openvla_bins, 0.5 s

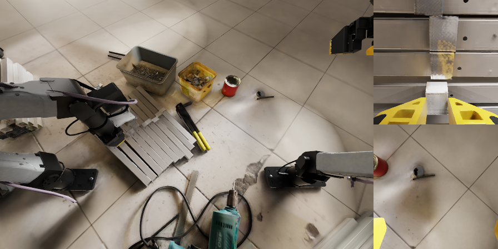R 434 -194 380, 0 -2 100, 100 1 0, 94. L -259 51 541, 0 46 89, 74 60 -31, 17. Camera 552, 2 -47 -88

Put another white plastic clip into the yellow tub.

128 128 128 128 128 128 255 171 77 113 157 155 121 32
